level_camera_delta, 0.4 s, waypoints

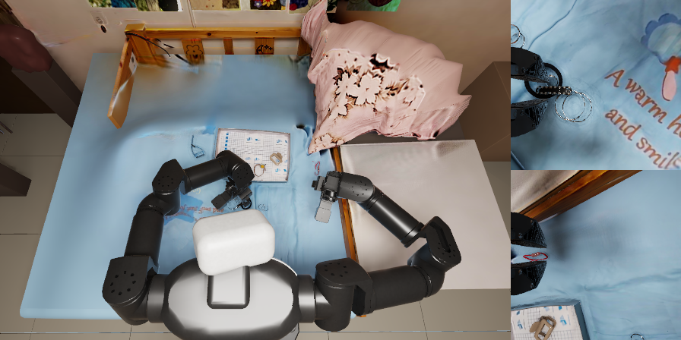R 272 1120 423, 4 94 34, -96 -6 26, 16. L -50 1267 407, 0 100 0, -65 0 76, 21. Camera 1320, 1 91 40, 100 -1 0

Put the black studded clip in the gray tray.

R500500500500500500501 L500516499500500500499
